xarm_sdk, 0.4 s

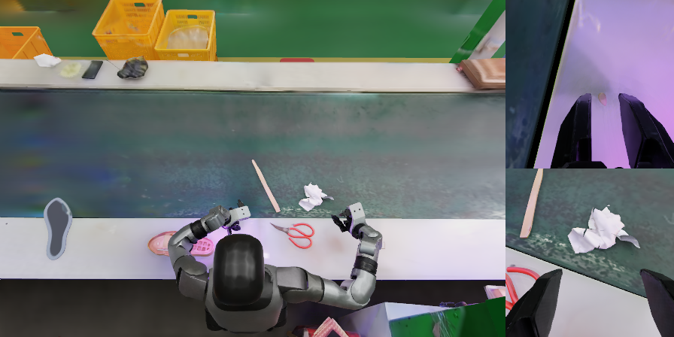R 271 -363 128, 77 29 -57, 34 -94 -2, 59. L 265 28 18, 8 -40 -91, -97 -25 2, 20. Camera -145 -22 1052, 56 -1 -83, 0 -100 1
right.set_servo_cartesian([271.1, -363.3, 127.7, -177.8, -55.1, 17.9])
right.set_gripper_position(620)
left.set_servo_cartesian([264.9, 28.4, 17.6, 178.5, -24.1, -75.0])
left.set_gripper_position(207)

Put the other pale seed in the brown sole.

right.set_servo_cartesian([271.2, -363.1, 127.7, -177.7, -55.2, 17.9])
right.set_gripper_position(632)
left.set_servo_cartesian([265.9, 29.3, 8.3, 178.9, -23.8, -75.1])
left.set_gripper_position(197)
